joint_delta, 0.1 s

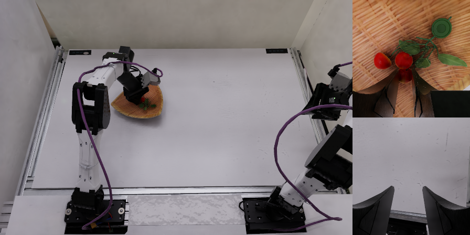R joints -38 93 83 -63 -29 -18, 298 -437 181, 49 24 -84, -15 -93 -35, 45. L joints -10 137 115 -63 25 68, 457 193 29, 1 -42 -91, -98 -20 8, 21. Camera -183 24 963, 51 0 -86, 0 -100 -1

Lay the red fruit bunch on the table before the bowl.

R500499499499499497501 L501499528446498501488
